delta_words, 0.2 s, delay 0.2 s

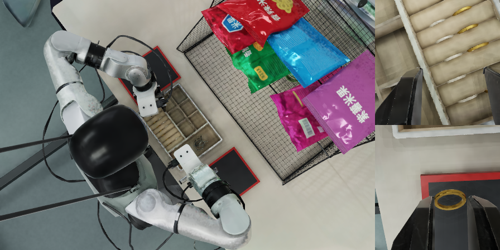R 33 1168 79, -2 99 12, 82 -5 56, 18. L -86 1166 262, 27 84 -47, -95 17 -26, 36. Camera 1220, 0 98 19, 100 0 0

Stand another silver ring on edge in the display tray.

R left 39 up 7 away 48 tipaway 11 ccw 1 tipleft 9 close 6 L left 18 up 3 away 33 tipaway 13 cw 7 tipleft 1 open 1
